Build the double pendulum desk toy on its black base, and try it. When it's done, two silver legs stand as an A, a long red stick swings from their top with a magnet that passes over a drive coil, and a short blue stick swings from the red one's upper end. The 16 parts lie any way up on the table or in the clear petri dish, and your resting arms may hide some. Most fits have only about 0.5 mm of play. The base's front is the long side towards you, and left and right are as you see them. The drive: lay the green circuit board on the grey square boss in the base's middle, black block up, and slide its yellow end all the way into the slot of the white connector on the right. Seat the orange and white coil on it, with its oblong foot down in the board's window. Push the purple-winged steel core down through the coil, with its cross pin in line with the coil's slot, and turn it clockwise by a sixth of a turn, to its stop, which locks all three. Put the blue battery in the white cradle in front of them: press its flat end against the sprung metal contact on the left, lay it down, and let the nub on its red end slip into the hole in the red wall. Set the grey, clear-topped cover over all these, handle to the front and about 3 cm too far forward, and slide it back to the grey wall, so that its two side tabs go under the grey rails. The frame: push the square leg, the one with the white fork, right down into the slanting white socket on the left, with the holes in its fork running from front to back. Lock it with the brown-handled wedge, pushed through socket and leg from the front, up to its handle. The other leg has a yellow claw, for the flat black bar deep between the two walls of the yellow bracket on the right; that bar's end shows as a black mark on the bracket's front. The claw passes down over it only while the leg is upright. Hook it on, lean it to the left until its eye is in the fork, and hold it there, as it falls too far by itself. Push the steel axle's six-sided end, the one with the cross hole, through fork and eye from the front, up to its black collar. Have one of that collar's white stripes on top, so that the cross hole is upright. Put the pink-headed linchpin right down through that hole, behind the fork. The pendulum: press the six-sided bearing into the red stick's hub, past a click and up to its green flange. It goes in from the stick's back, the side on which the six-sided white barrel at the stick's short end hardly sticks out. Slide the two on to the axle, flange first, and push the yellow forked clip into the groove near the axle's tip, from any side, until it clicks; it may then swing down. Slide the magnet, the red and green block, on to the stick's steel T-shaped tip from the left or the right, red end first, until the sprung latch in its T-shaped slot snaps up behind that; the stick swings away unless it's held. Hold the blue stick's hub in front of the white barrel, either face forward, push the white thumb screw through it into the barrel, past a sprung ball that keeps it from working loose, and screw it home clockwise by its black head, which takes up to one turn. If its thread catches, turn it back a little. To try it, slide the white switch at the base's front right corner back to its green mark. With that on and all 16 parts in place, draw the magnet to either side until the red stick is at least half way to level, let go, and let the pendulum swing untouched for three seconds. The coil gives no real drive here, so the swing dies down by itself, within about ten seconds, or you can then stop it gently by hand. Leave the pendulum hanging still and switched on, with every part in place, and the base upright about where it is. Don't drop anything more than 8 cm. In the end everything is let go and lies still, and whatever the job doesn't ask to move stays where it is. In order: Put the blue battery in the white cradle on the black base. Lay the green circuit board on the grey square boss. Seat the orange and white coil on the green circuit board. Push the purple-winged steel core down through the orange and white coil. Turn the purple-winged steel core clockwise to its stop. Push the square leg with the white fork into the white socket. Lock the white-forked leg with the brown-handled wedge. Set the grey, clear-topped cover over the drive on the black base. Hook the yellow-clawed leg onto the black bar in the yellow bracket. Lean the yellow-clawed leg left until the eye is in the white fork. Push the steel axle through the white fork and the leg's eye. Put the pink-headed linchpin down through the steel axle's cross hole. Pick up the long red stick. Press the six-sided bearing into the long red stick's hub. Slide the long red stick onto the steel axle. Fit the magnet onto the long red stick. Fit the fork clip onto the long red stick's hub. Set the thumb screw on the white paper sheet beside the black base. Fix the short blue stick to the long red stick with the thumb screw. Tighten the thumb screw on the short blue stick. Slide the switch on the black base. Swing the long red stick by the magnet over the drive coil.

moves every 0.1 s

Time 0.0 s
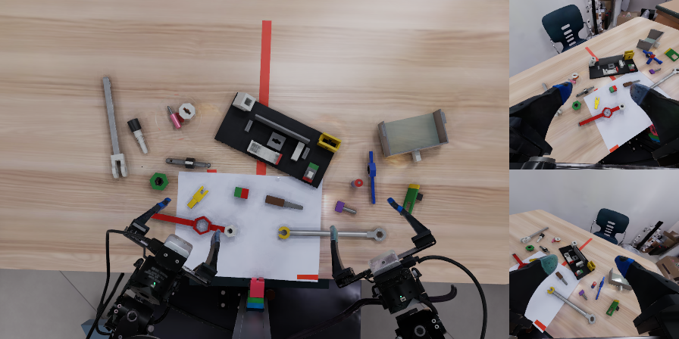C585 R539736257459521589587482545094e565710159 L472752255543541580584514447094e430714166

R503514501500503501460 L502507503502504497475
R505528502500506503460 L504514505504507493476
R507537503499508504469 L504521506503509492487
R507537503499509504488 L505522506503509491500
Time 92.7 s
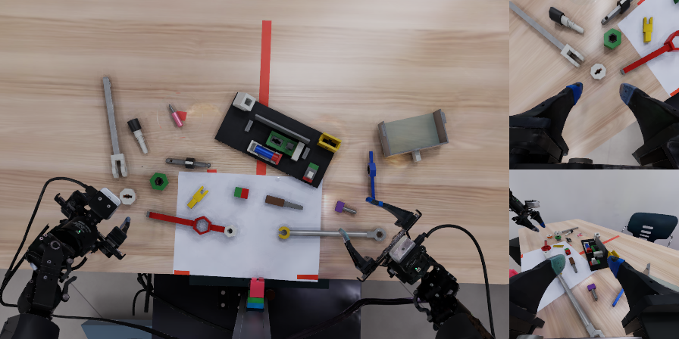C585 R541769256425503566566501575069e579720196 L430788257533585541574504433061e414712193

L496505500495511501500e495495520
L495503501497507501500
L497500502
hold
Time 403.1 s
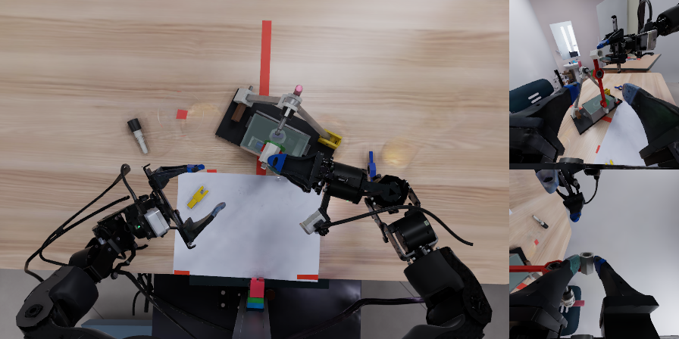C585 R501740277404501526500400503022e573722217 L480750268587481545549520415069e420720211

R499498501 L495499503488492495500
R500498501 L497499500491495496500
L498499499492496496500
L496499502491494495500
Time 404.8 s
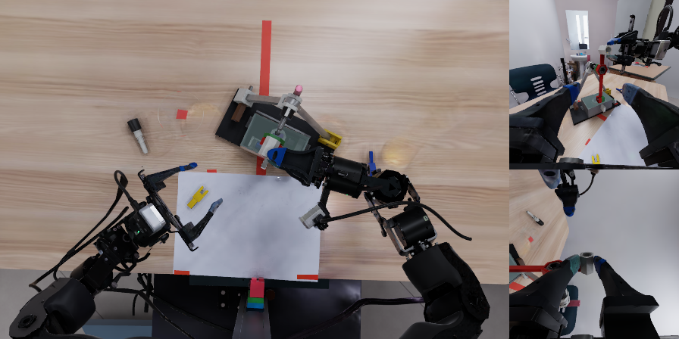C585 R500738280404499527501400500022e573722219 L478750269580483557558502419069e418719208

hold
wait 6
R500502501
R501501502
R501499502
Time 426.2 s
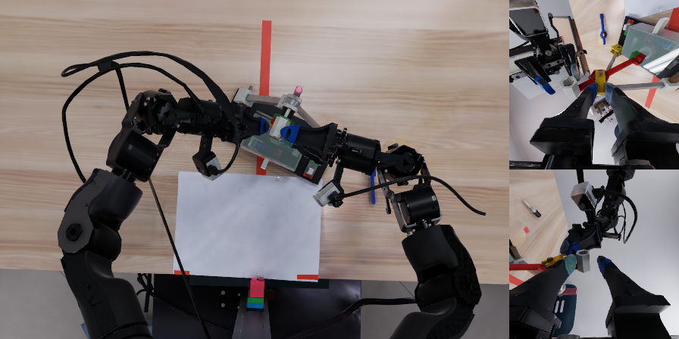C585 R507737288403499525501400499034e570721225 L502750293583556496447581526012e438710245

R531506492496506502513 L500500500499500500514
R528510492491510505513 L500500500499500500514
R519515489488511505507 L489491501500500500511
R514516491487512506500 L480482501
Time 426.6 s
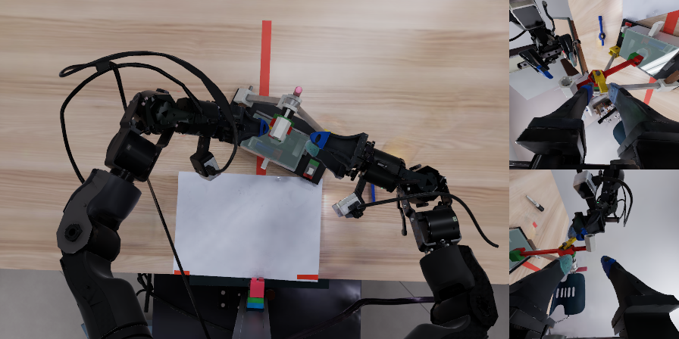C585 R518741286408497539507401510047e575720217 L500750292582557495446580525024e437710244

R511516491486512506500 L474479502501495494527
R511516491485512506500 L476477502502491488527
R511515491486512506500 L483484496502490486515
R511516491486512506500 L488489495502489485500
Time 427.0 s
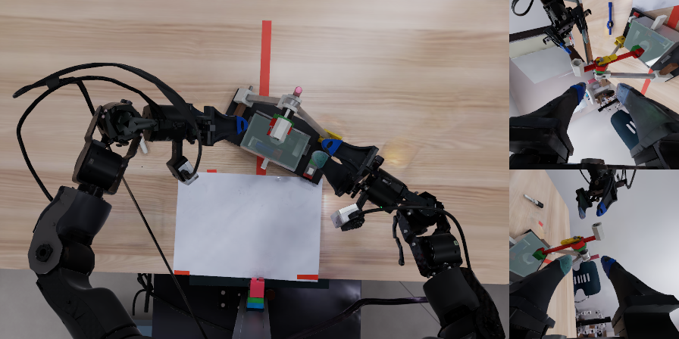C585 R523747283417499556520406527047e578721209 L491743293590544508456587520051e428710237

R511516491486512506500 L491489494502489484500
R511516491487512506500 L490489495502488484500
R511516491487512506500 L489489495502488484500
R512517491486512506500 L489489495502489485500
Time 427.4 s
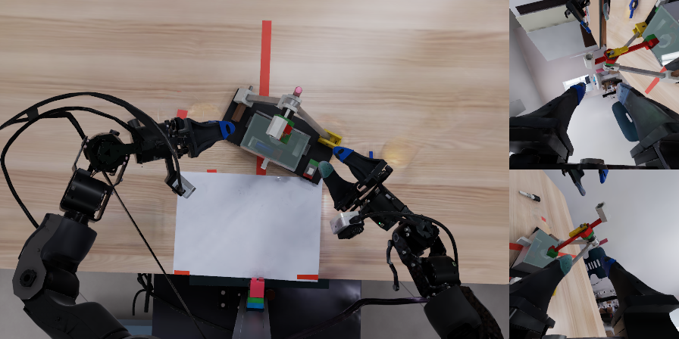C585 R528753281428504570534415539047e579720202 L487739291594523525473595516051e422713228

R512516491486512506500 L489491495501489485500
R511516491486512506500 L489491496501488485500
R511516491486512506500 L488495496500487485500
R511516491486512506500 L488496497499487485500
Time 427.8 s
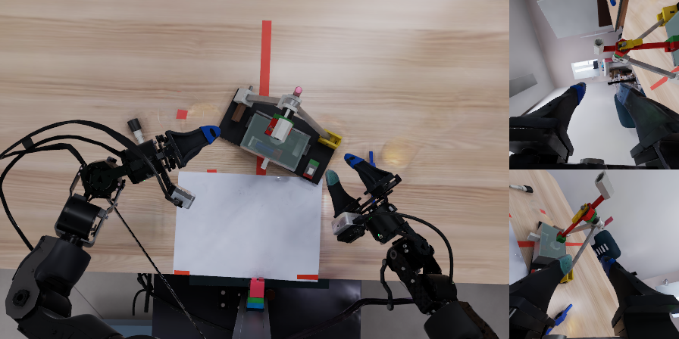C585 R532759279440511579547425547047e580720198 L483737290592505540489598513051e419715221

R511516491486512506500 L489499498498487486500
R511516491486512506500e498501485 L489500499497487486500
R511516491487512506500e497501486 L488501499497487486500
R511516491487513507500 L489501500497486486500e506515481
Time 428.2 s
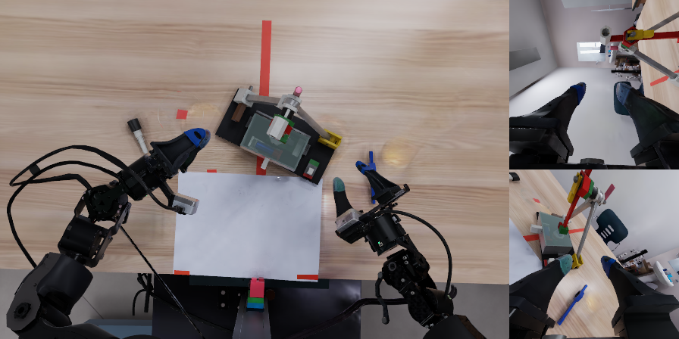C585 R538766276456525586564441550047e579719192 L477738289580489559508599508051e419718214

R510516491486513507500 L490501500497486486500e509517479
R511515491486513506500 L490500499497486485500
R510515491487512506500 L489501500497486486500
R510515491487512507500 L489501500497486486500
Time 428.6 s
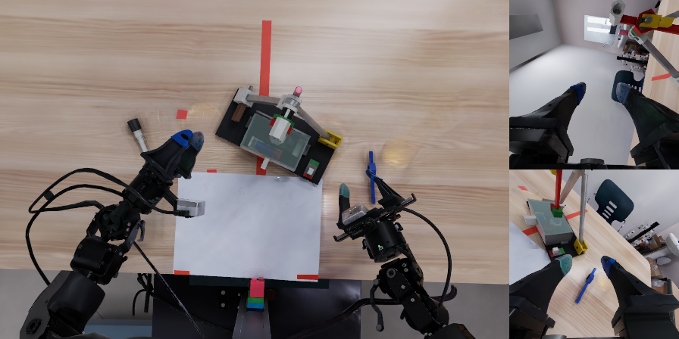C585 R543772273470538587577456546047e579719190 L473740289564479574524597507051e422723207

R505509494492507504500 L494499500498492490500e513514485
R504508494493506503500 L495500500498493492500e515515484
R506510493491508504500 L492499502497491490500
R506511493491507504500 L493502500497492491500
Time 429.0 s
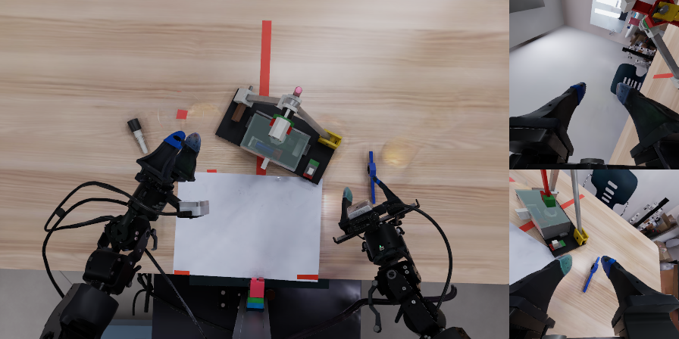C585 R546776271477547585584466542047e579719188 L470741289552476582535594506051e426728202

R503506496496504503500 L496499501499495494500
R502505496496504502500 L496499501499496495500e513509489
R503507495495505502500 L495499501498495495500e516511487
R504506495495505503500 L495500500497494494500
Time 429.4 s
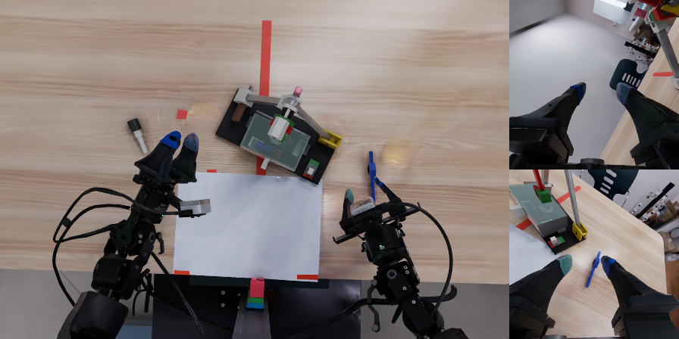C585 R548778270480551584587471539047e578719188 L469742289545475586540592505051e431731198

R504507495494505503500 L495499501498494494500
R504507495494505503500 L495500501498494494500
R502505496496503502500 L496499501499496495500e512507492
R500503497 L498498501500498497500e510506494
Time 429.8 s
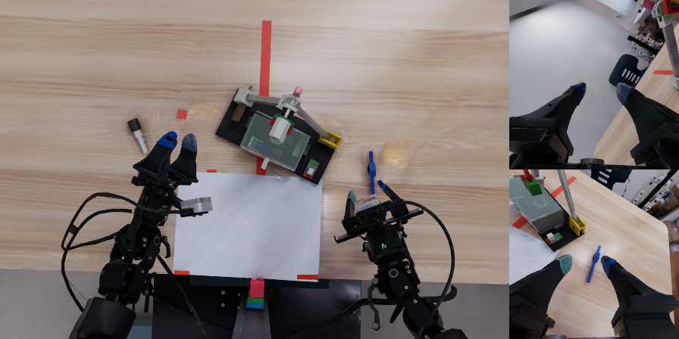C585 R549780270483555582590475535047e578719187 L467743289539476589544590505051e433732196

R499502498 L499497501
R499501498 L499497500
R499501498 L500497500
R500501498 L500497500
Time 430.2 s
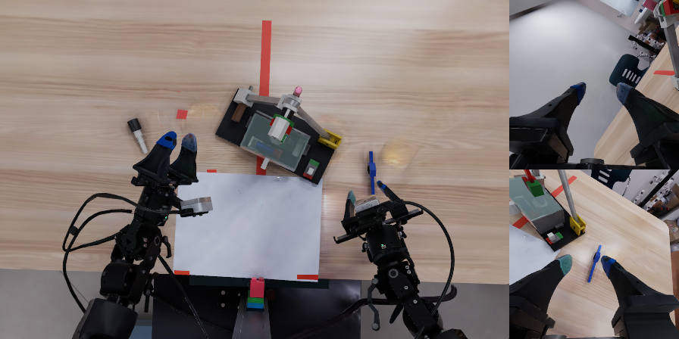C585 R549780269483556581590475535047e578719187 L467743289538476589545589505051e434733195

L500498501
hold
hold
hold
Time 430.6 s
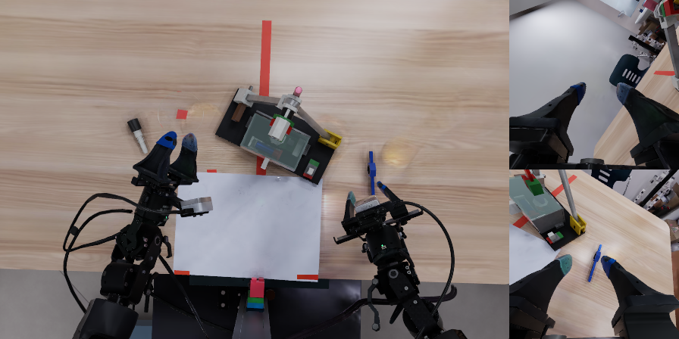C585 R549780269483556581590476535047e578719187 L467743289538475589545589506051e435733195

hold
R505507497495505503500 L495503500497495495500
R510513494489511505500 L490506501494489490500
R511515493487513506500 L489509500492487488500
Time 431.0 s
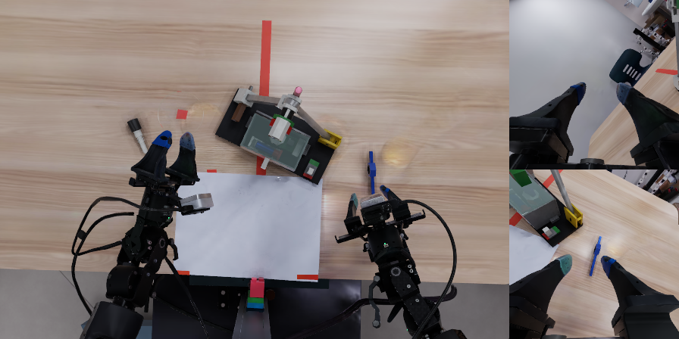C585 R552784267488564576595484528047e578720187 L465744290527477594552585506051e437734193

R511514493488513506500 L490509499491488488500
R512513494488513505500 L490509499491488488500e523507487
R512514495488512505500 L490510500492487488500e527507488
R510512496490511505500 L488511500491487487500
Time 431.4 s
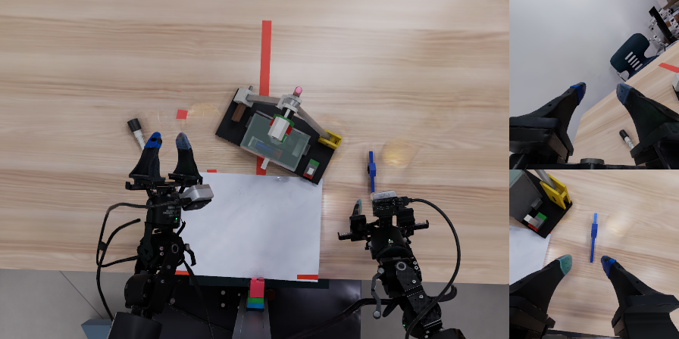C585 R556790263494577564599497513047e577721187 L460748290505486599566575508051e445737189

R510509498491510504500 L489511500490488488500
R506504501496505502500 L489511500490488488500
R503499504 L491511500490489488500
R501499503 L490512501490490488500
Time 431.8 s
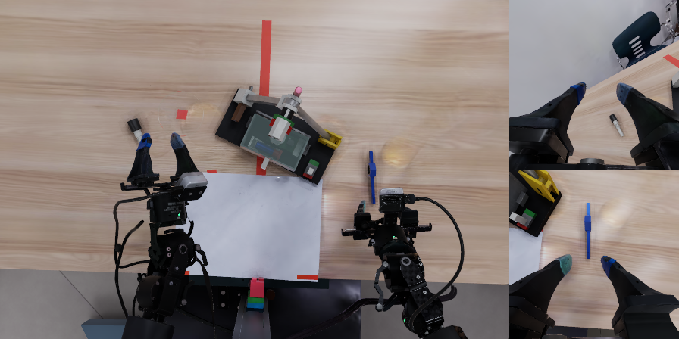C585 R558792262496581559600500507047e576722188 L456752290487501599577563510051e450738188

R501499503 L490512501489490488500
R501499503 L490513501489489488500
R501499503 L491510502490490488500
R500499503 L491510503490490488500
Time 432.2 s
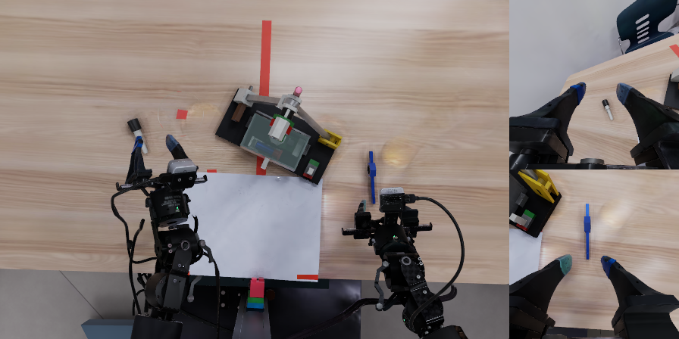C585 R558792262496580559600500507047e576722188 L451759290474521594585551513051e454739189

L490509503490490489500e498502511
L491511503490490488500e494502513
L491511504490491489500
L491513505490492489500
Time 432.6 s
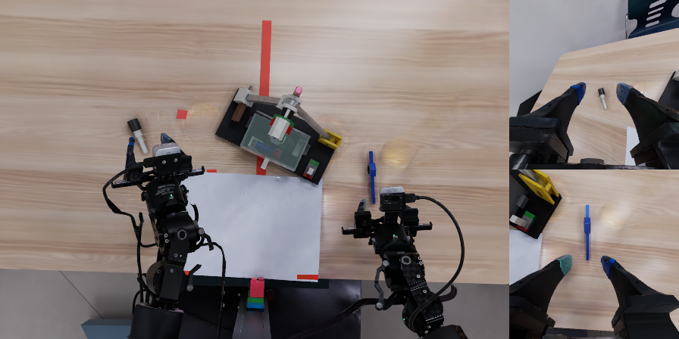C585 R558792263496580560600500507047e576722188 L447764291466540585591537519051e454740194

L489516505489491489500
L490521504488492488500e495501519
L491522505489492487500e491500521
L487522506488492490500
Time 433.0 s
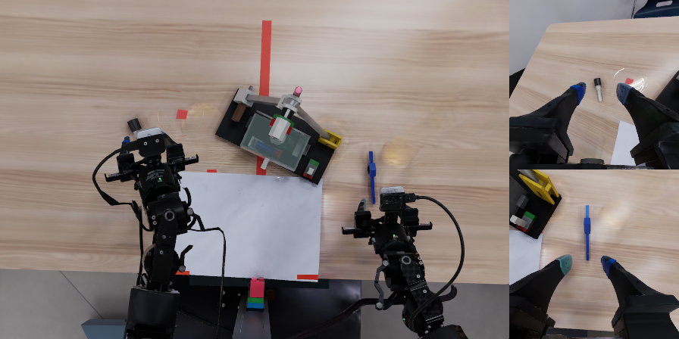C585 R558792263496580560600500507047e576722188 L444772292466558574594524524051e454740200

L489523506488493489500
L487522506488492488500
L488522504488493489500
L491513504493496494500
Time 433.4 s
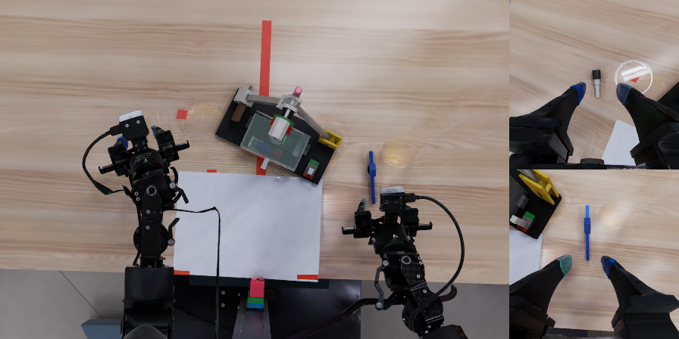C585 R558792263496580560600500507047e576722188 L441781294471575559594511532051e454740209

L492511503494496495500e491496513
L492512502493496494500e490496515
L490511503494497495500
L493510502495497495500
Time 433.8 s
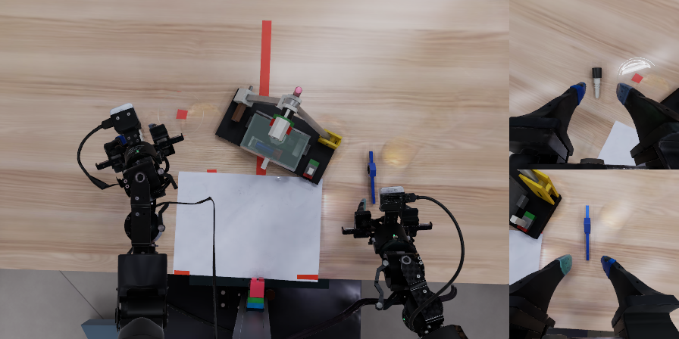C585 R558792263496580560600500507047e576722188 L439786295476583551593504536051e452738215

L493505501497498498500
L494504501497498499500
L495505501496498498500
L494506502496498497500
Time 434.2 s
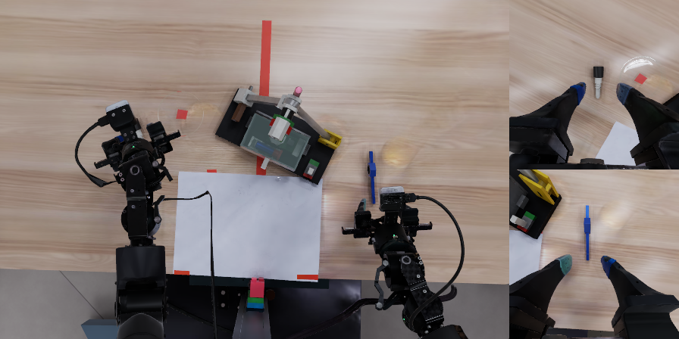C585 R558792263496580560600500507047e576722188 L438788295478586547592503538051e452738217

L493506502497498497500
L493505501497497497500
L494503501498498499500
L495500501
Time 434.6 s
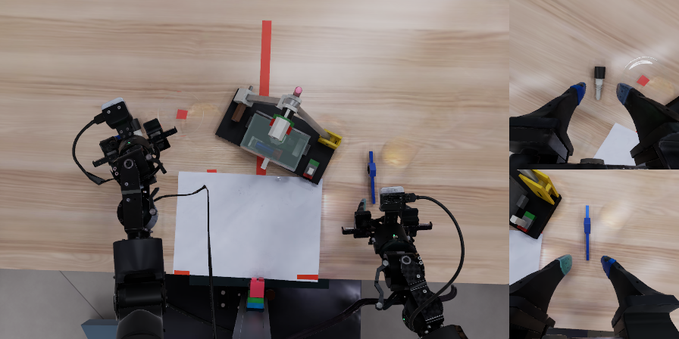C585 R558792263496580560600500507047e576722188 L437791295481588543591500541051e452737220

L496499501
L496499501
L496499501
L496499500
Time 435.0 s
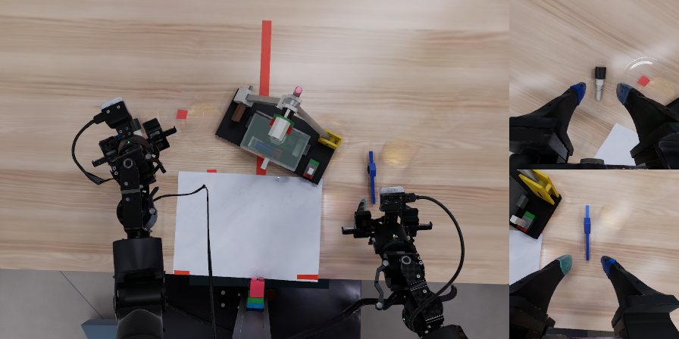C585 R558792263496580560600500507047e576722188 L437791295480588543591501541051e452737220

L497499500
hold
hold
hold
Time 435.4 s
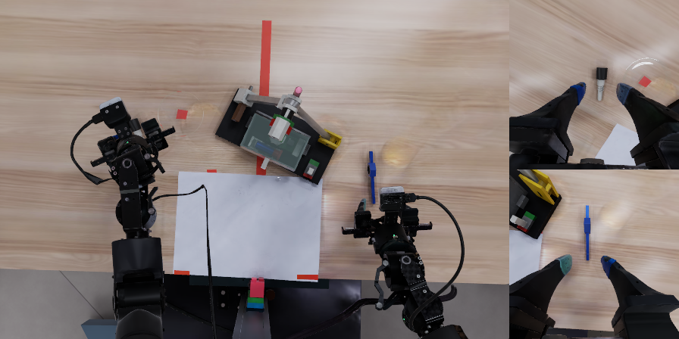C585 R558792263496580560600500507047e576722188 L436790295480588543591501541051e451736221

L500508504498502500481
L500515506497502500481
L500514505498501500489
L501512504
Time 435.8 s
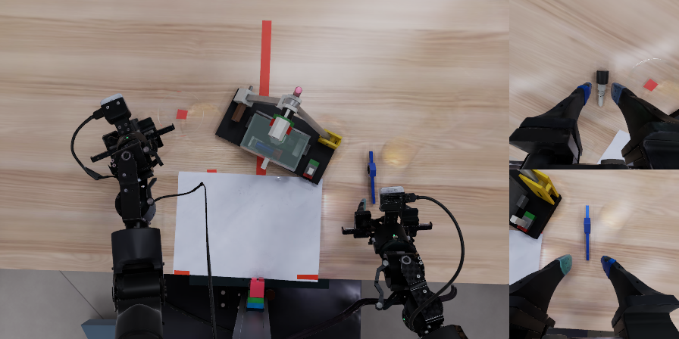C585 R558792263496580560600500507047e576722188 L435795297480589540592502540033e451735224

L502511504499501499500
L502510503
L502507503
L502507502
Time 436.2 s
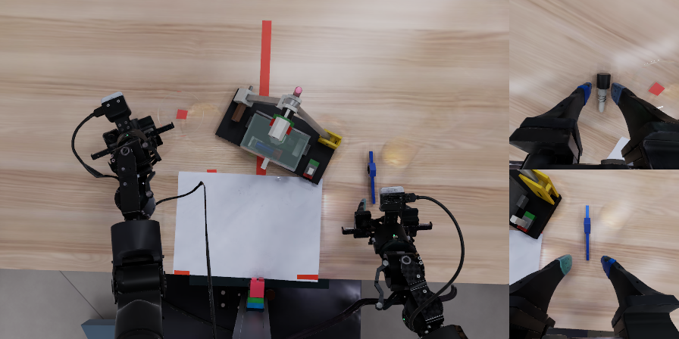C585 R558792263496580560600500507047e576722188 L435798298481590540592502539032e452733227

L502506503
L502507503
L502507503
L503505502500501499467
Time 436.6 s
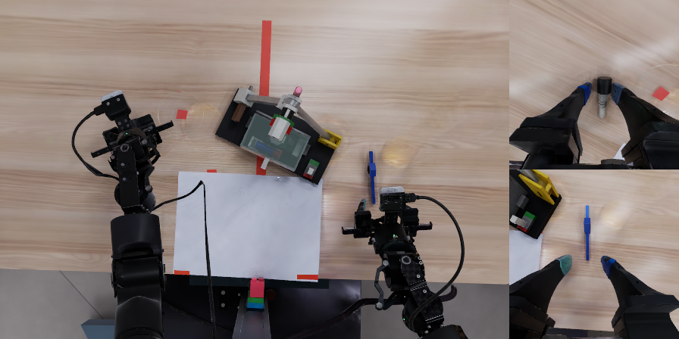C585 R558792263496580560600500507047e576722188 L434800299481590540592502539032e452732230

L503502501500501499467
L503501501500500500478
L503501500500500500478
L503501500500500499478
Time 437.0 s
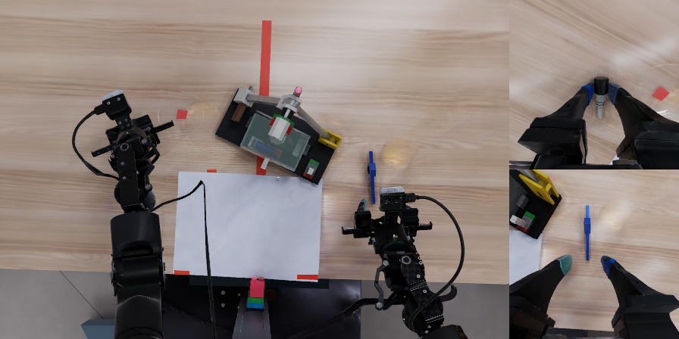C585 R558792263496580560600500507047e576722188 L435801300481590540592502538022e452732230

L503501500
L502501500
L502501500
L502501499
L502501499
L502500500
hold
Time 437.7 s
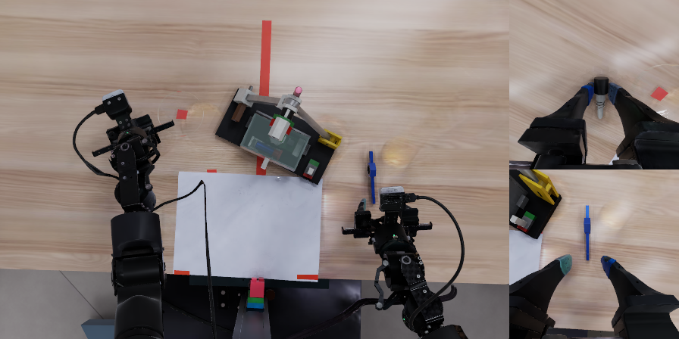C585 R558792263496580560600500507047e576722188 L435801300482590540592502538022e452732230

hold
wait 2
L502486501500502500490
L504472502500504500490
L507461507502510502490
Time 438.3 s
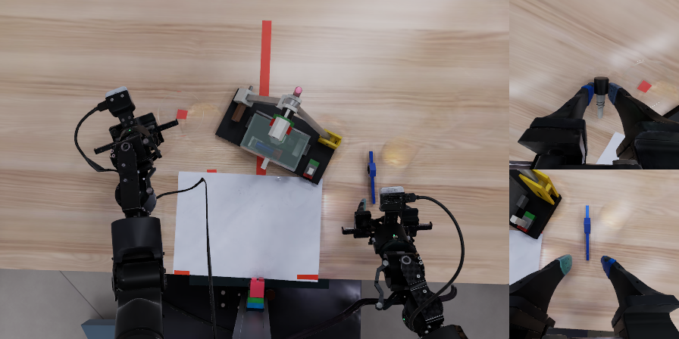C585 R558792263496580560600500507047e576722188 L439794300486591540594499534022e451733228

L508458508502515502490
L510462506502518502490
L510467504502519502490
L513477498501519501490
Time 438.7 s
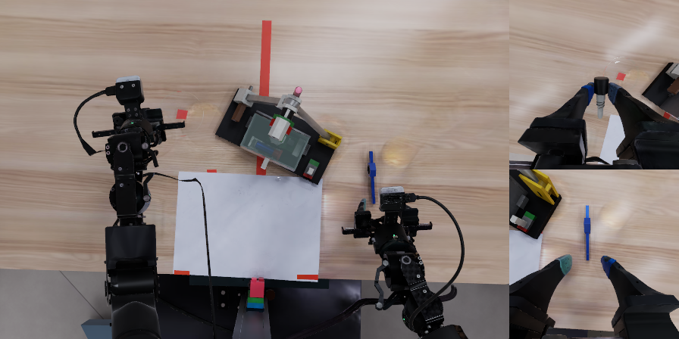C585 R558792263496580560600500507047e576722188 L445780302497590544600499509022e448734226

L511483495501519502490
L511489491500519502490
L511492489500518502490
L511495487501518502490
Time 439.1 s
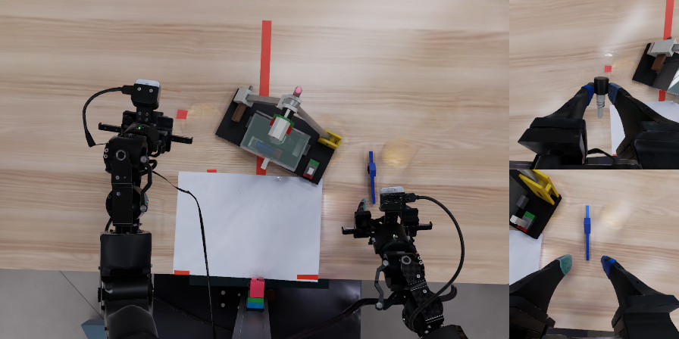C585 R558792263496580560600500507047e576722188 L452775299509589544598499482022e446734223

L512497486501519501490
L511500484500519502490
L511502484500519502490
L512506481500519502490
